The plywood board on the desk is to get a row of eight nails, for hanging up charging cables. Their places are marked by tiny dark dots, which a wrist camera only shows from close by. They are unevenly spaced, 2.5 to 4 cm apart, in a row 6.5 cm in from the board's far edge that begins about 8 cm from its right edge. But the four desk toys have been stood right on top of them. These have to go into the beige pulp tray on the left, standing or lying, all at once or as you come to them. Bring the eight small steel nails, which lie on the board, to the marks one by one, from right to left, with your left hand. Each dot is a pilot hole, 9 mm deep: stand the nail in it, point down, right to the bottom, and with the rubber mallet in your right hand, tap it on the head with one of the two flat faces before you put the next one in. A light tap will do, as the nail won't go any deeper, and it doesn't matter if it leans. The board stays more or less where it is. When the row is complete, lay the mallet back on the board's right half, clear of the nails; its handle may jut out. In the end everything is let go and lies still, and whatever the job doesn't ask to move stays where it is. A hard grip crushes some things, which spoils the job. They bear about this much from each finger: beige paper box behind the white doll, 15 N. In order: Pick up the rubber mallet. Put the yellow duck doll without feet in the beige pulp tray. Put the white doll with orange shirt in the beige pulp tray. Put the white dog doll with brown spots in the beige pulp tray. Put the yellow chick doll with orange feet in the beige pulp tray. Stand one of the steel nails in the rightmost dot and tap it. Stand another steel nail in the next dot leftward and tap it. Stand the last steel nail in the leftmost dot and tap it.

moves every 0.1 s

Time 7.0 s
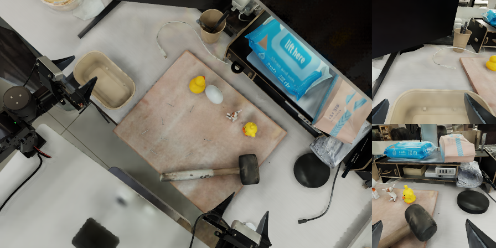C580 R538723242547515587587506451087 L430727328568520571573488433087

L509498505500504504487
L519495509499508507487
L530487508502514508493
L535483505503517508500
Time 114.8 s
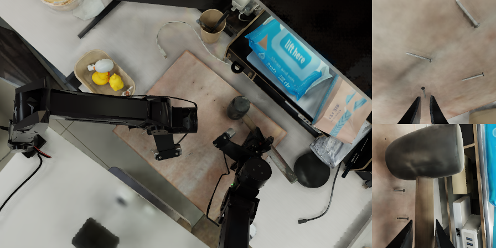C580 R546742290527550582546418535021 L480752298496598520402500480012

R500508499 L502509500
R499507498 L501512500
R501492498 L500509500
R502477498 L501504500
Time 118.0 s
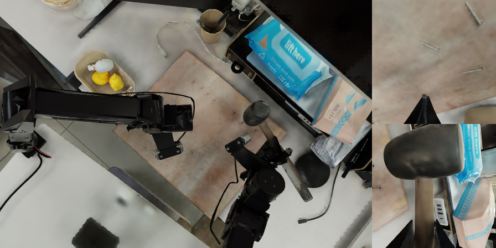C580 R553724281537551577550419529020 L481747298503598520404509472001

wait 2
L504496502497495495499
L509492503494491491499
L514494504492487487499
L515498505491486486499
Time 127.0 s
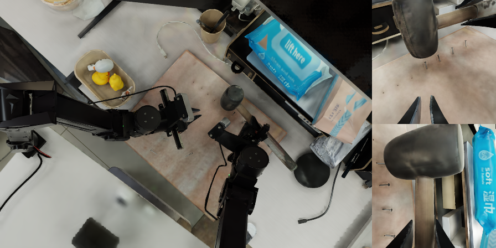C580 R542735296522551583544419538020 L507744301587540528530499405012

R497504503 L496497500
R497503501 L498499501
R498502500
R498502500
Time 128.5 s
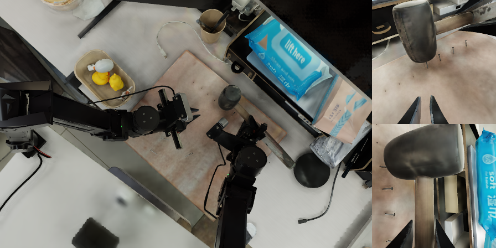C580 R540739296521551584543418539020 L506744301587540528531500405012

R499524498497503498490
R502508499499502499490
R502491498
R504477499498501499490
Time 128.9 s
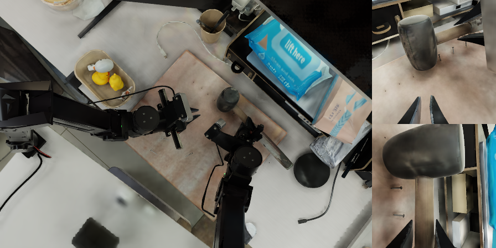C580 R540740296523551583542418539020 L506744301587540528531500405012

R511477487498503499490
R518482475500505500490
R521493465498506500490
R512500475497503501490
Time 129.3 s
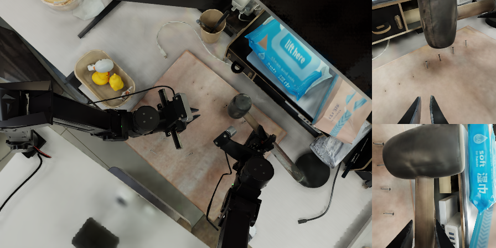C580 R547733288528551582544417536020 L506744301587540528531500405012

R510498477498503501490
R512495472499504501490
R518494466499506500490
R513497476498505500490
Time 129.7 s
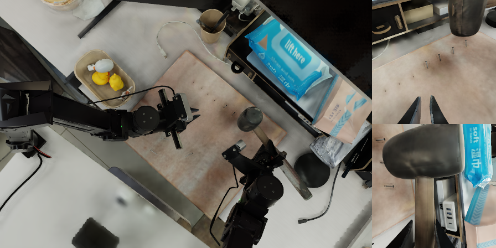C580 R552730278533550580546417533020 L506744301587540528531500405012

R510498477498504501490
R512497472499504501490
R517496468499506501490
R512498476498505500490
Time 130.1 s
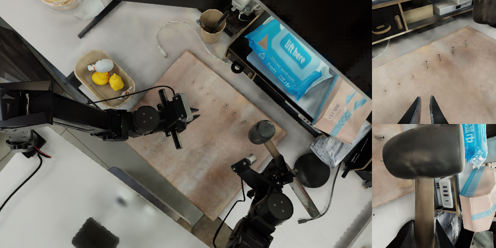C580 R558727268539550577547417530020 L506744301587540528531500405012

R512488473498504501490
R516478465498504501490
R512483475499503501490
R503494492
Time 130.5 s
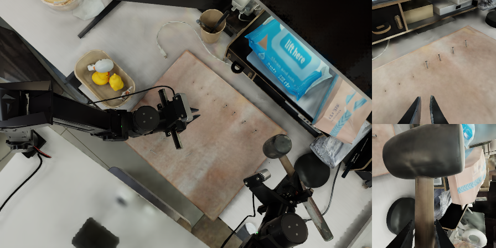C580 R564721259544550575548417527020 L506744301587540528531500405012

R495504500498498503490
R497503500
hold
hold
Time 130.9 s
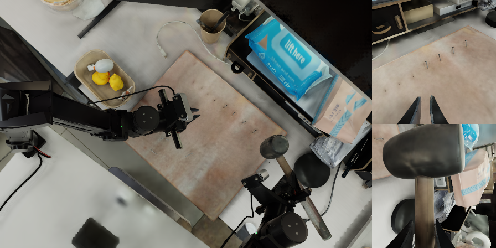C580 R563722259541551575550418529020 L506744301587540528531500405012

hold
L500495498497499507500
L499491495495498513500
L498493491493498518500
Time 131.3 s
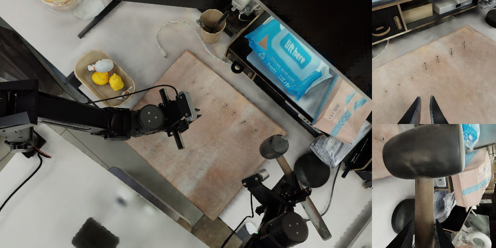C580 R562722259541552575550418529020 L507740300583549528532499405012

L494503488492498521500
L492509486491498523500
L492509485491498522500
L492509483491497522500
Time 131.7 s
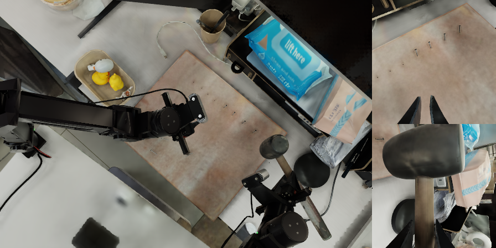C580 R562722259541552575550419529020 L506739296570568524535497406012

L491512480491498523500
L490513479491498523500
L490511480491498522500
L489510480491498522500
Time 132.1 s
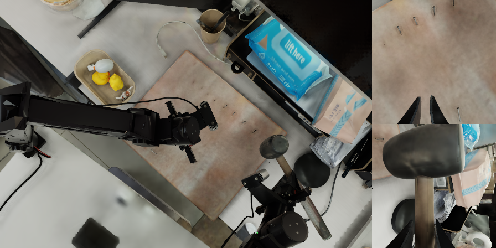C580 R562722259541552575550419529020 L505742287546587516539497408012

L489509480491498523500
L489509479491498523500
L488509479491498523500
L487509479491498523500
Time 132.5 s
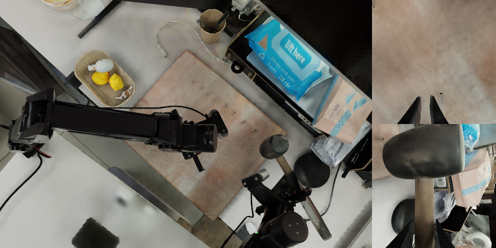C580 R562722259541552575550419529020 L504743280522597507542497409012

L487509481491497522500
L488507487494498516500
L489507490494498515500
L492507491494499515500
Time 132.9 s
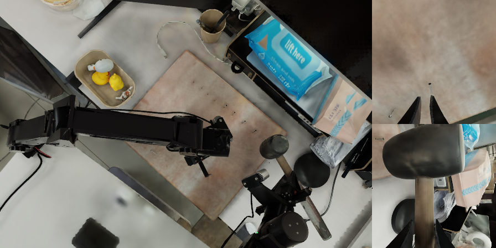C580 R563722259541552575550419529020 L503745275504600499544498410012

L491509491494499515500
L489509495495499514500
L491508497495498512500
L492508498496498511500
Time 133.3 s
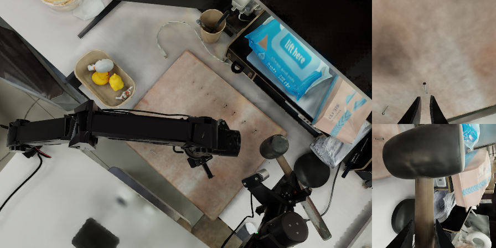C580 R563722259541552575550418529020 L502748273492600494546499411012

L492509498496499511500
L492507497496499509500
L492504499498499507500
L494501499499500504500
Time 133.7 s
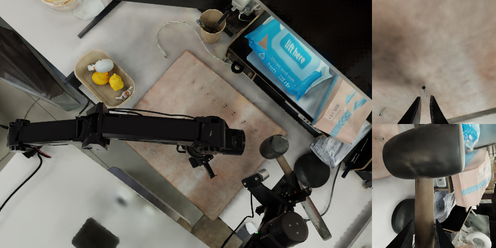C580 R563722259541552575550418529020 L501750273484598491547500412012

L495500499499500503500
L495501499
L495501499
L496501500
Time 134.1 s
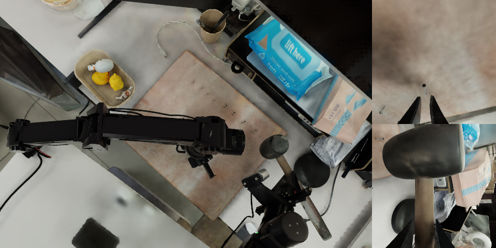C580 R563722259541552575550418529020 L501750273483598491547500412012

L498501500
hold
hold
hold
